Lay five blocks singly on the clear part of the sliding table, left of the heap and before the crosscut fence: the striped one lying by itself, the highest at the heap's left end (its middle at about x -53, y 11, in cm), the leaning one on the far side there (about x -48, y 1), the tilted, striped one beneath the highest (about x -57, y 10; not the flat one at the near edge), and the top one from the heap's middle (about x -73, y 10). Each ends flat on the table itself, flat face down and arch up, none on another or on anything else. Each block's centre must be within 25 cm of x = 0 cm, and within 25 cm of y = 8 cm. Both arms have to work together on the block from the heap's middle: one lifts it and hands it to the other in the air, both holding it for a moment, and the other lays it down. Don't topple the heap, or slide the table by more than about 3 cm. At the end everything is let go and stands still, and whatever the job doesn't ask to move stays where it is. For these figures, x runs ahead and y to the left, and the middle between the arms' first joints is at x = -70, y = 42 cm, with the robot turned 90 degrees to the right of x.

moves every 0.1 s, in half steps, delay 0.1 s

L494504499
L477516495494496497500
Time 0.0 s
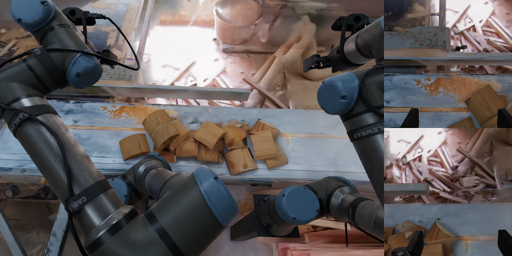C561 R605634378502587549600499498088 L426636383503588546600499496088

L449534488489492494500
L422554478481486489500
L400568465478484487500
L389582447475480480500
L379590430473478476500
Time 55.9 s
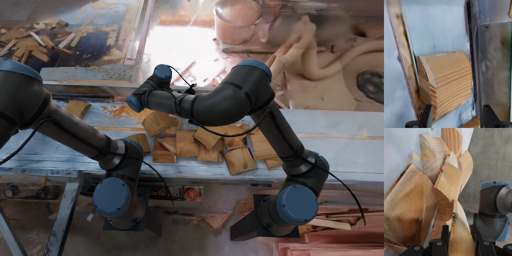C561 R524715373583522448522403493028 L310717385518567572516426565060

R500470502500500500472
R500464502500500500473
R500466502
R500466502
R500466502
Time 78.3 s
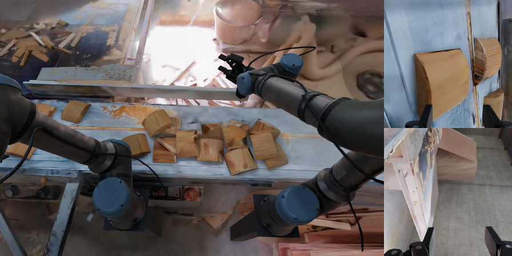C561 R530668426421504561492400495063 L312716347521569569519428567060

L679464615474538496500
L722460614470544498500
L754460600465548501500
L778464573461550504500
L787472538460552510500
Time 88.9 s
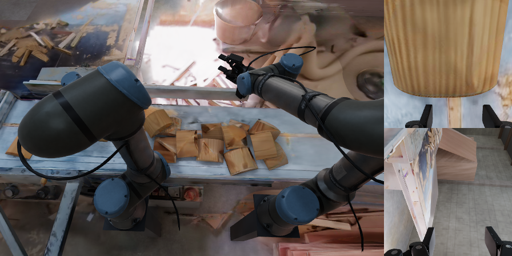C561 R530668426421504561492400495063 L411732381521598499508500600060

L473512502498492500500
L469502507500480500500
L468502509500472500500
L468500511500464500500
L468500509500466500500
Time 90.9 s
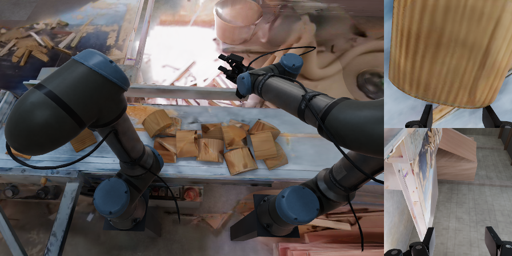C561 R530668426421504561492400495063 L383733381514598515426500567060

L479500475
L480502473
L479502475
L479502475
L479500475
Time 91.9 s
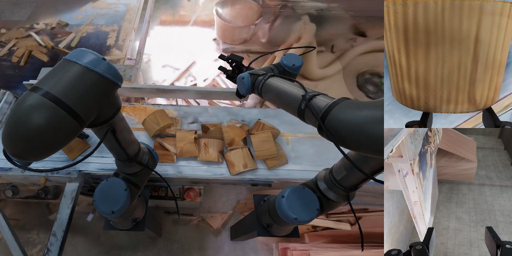C561 R530668426421504561492400495063 L375733371514598515426500567060

L507470507
L507468509
L507470509
L507468509
L507470509
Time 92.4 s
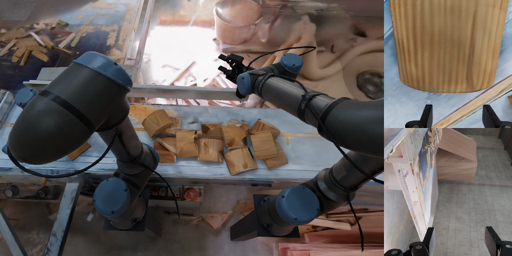C561 R530668426421504561492400495063 L377726373514598515426500567060

L507470509
L505482505
L502492502
hold
hold
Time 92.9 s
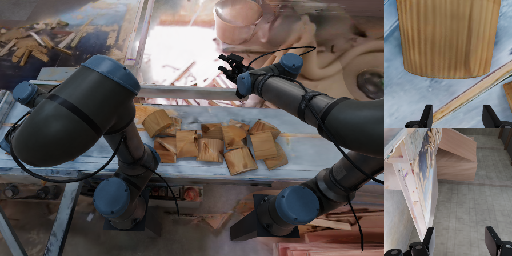C561 R530668426421504561492400495063 L378722374514598515426500567060

L510500503500504500500
L532496515500518500500
L570492531500538502500
L607486540498558502500
L639482545498574502500
L666476541500588502500
L686474529500598502500
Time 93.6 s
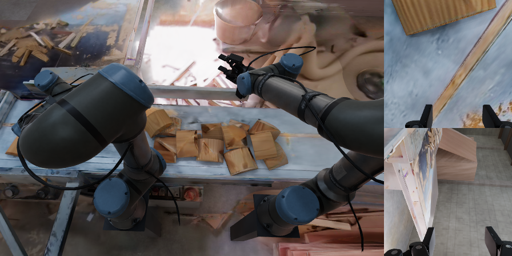C561 R530668426421504561492400495063 L403719382518598507463500593060

L697472511500604502500
L699472493500608502500
L696472474500606500500
L682472458500604498500
L663474447498596498500
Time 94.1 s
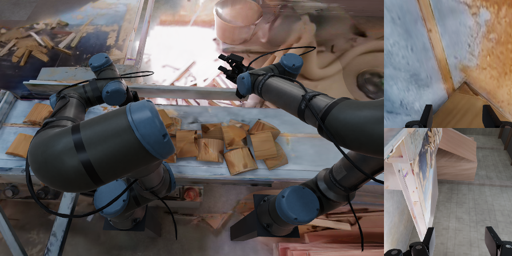C561 R530668426421504561492400495063 L447713380517598491544500590060

L638476441498586498500
L611480444498570500500
L580484451500554500500
L549490469500534500500
L520494487500516500500
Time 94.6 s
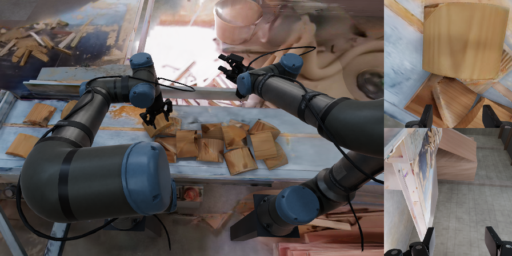C561 R530668426421504561492400495063 L471708369511598483584500555060

L505498497
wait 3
L500512500
L500524500
L500536500
L500536498
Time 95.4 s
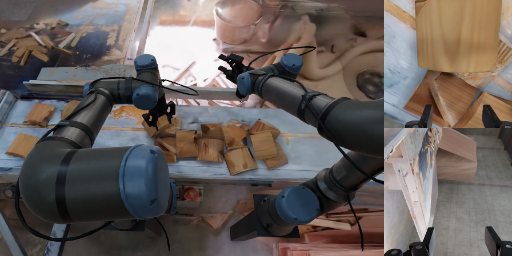C561 R530668426421504561492400495063 L472711369510598483585500553060

L500536498
L500534498
L498536498
L498532498
L498534498
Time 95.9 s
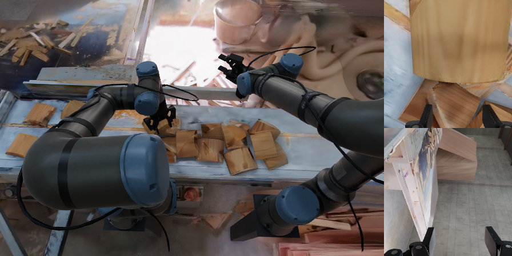C561 R530668426421504561492400495063 L472719368510598483585500553060

L500534500
L500536500
L500534500
L495528507
L490522515
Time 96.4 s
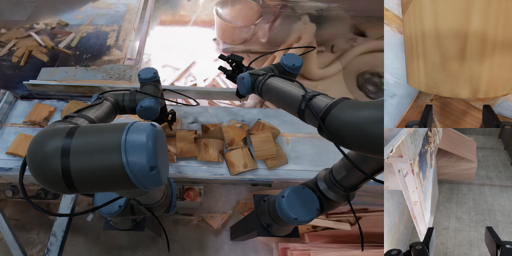C561 R530668426421504561492400495063 L472726369510598483585500553060

L488512525500492500500
L492504529500484500500
L495500532500476498500
L495500532500474498500
L493500533500472500500
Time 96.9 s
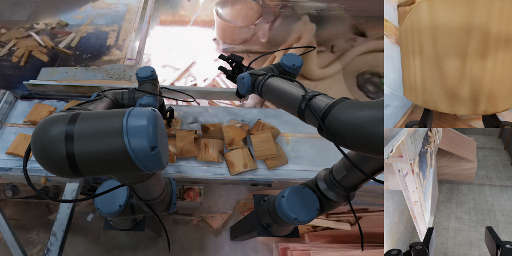C561 R530668426421504561492400495063 L470727375513598484578500563060

L493500533500472500500
L491502531500472500500
L491502531500472500500
L487504530500472500500
L487504530500472500500
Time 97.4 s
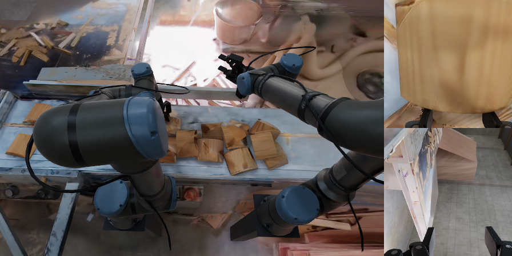C561 R530668426421504561492400495063 L468727382516598487562500578060

L486506528500472500500
L485506530500472500500
L484508528500472500500
L484508528500472500500
L484510526500472500500
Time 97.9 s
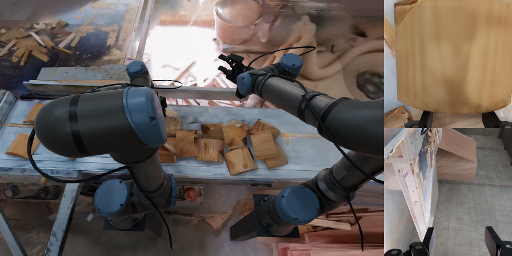C561 R530668426421504561492400495063 L465729388519598491544500590060

L482514526500474500500
L480516523500474500500
L481518521500474500500
L478510523500472500500
L479506521500472500500
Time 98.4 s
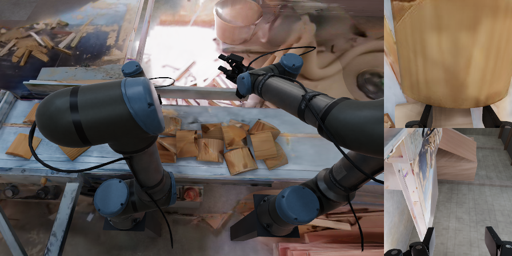C561 R530668426421504561492400495063 L461732393520598495525500597060

L475502521500472500500
L475502521500472500500
L473502516500476500500
L472500514500480500500
L469500507500490500500
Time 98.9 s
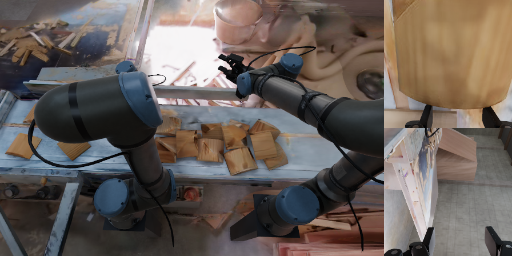C561 R530668426421504561492400495063 L456732397520598499505500600060

L467502503
L465502501
L465502501
L465502501
L465502501
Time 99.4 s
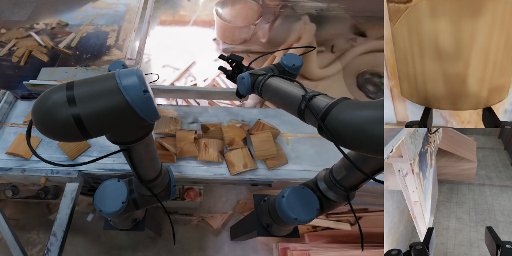C561 R530668426421504561492400495063 L448732397521598499504500600060

L465502501
L467500501
L467500501
L465500501
L465502501
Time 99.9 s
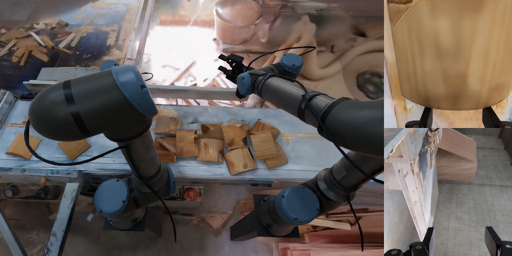C561 R530668426421504561492400495063 L441732398521598499504500600060

L465502501
L465502501
L465502501
L465502501
L467500501
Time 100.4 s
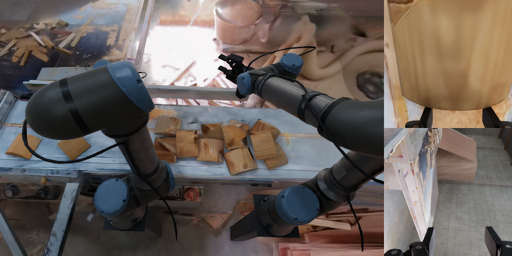C561 R530668426421504561492400495063 L434732398521598499504500600060

L465500501
L467500501
L465502501
L465502501
L465502501
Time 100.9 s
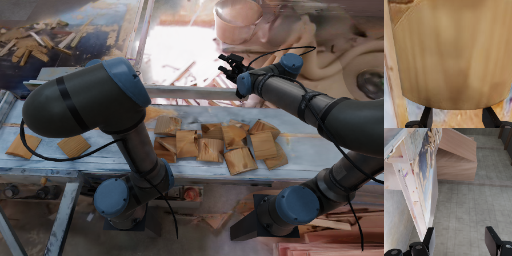C561 R530668426421504561492400495063 L426732398521598499504500600060

L465502501
L465502501
L466502499
L468500499
L468500499
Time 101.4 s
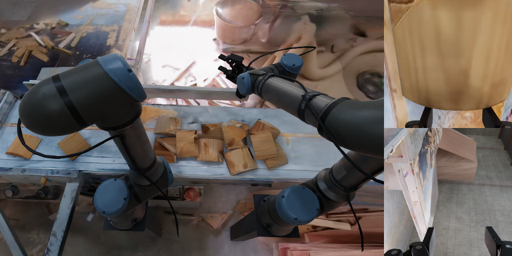C561 R530668426421504561492400495063 L419732398521598499504500600060

L465500501
L467502501
L476492500
L482482499
L494472499
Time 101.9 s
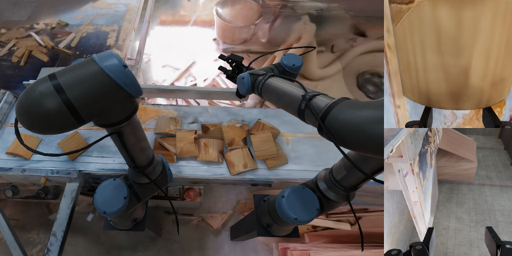C561 R530668426421504561492400495063 L413731398521598499504501600060

L502468500
L510468501
L510468501
L512468502
L512468500
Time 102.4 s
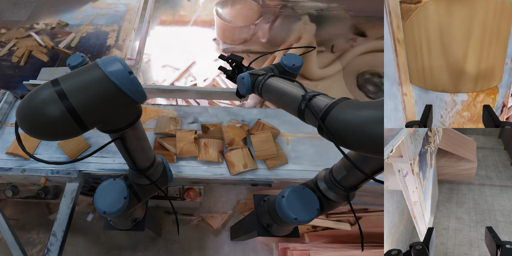C561 R530668426421504561492400495063 L414724398521598499503501600060

L508480501
L502490500
hold
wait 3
L495480493501500506500
L482430473500502524500
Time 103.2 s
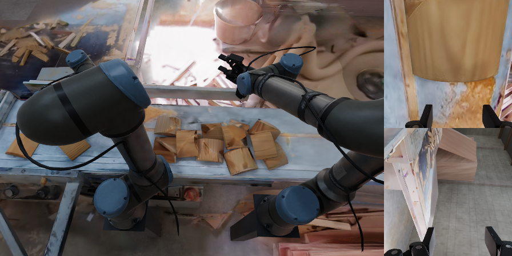C561 R530668426421504561492400495063 L415720398520598499503500600060

L470364441499504546500
L464314412499504563500
L467298394503500565500
L473318397505498559500
L483374423504496541500
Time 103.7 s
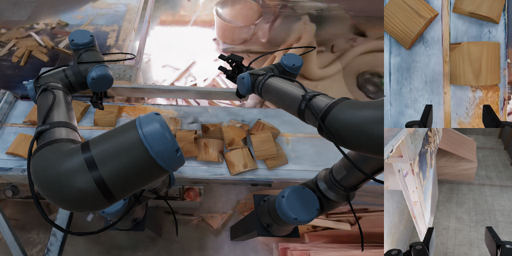C561 R530668426421504561492400495063 L408682380477597500504501600060

L493444463501498518500
L499488490
hold
hold
hold
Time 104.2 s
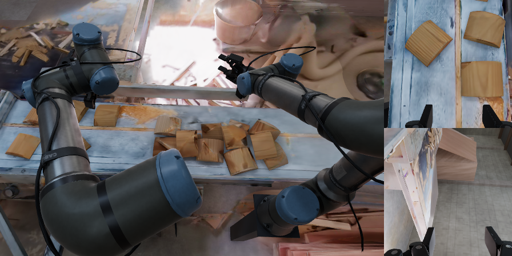C561 R530668426421504561492400495063 L407675375469595501503500600060

hold
hold
hold
hold
hold
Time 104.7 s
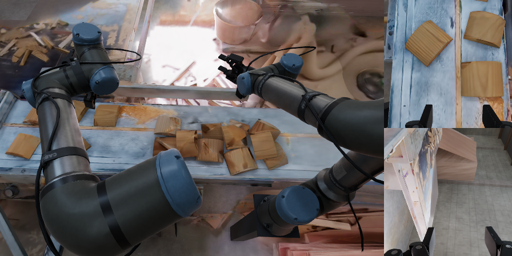C561 R530668426421504561492400495063 L407675375469595501503500600060

hold
hold
hold
hold
hold
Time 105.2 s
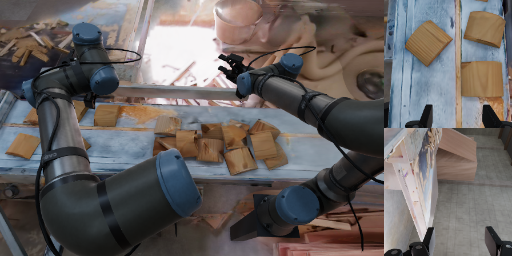C561 R530668426421504561492400495063 L407675375469595501503500600060

done
